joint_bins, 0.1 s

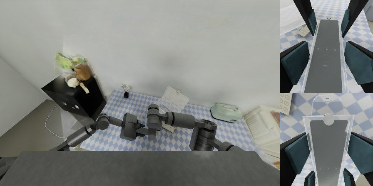R joints 143 -105 10 74 51 -100 0, 321 -80 103, -1 -5 -100, -99 11 1, 55. L joints -101 -93 146 -94 -40 59 41, 327 -17 109, -3 -80 -60, -100 4 0, 54. Torso joints 12. Base. Camera 72 -3 764, 68 0 -73, 0 -100 -1

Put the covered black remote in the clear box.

128 128 128 128 128 128 128 141 128 128 128 127 128 129 127 165 128 128 128 128
